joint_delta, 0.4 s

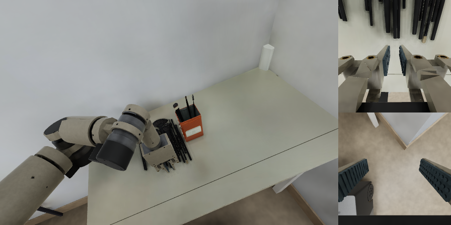R joints 118 -87 69 82 -9 -59 -154, 410 -447 -234, 32 -3 -95, -2 -100 2, 76. L joints -20 84 -11 -96 -76 101 -128, 493 216 51, 0 0 -100, 65 -76 0, 16. Base. Head 25 53. Camera 341 19 607, 53 39 -75, 35 -91 -23

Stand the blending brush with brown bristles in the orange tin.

L518496515504520482508499 B500500500 E499500
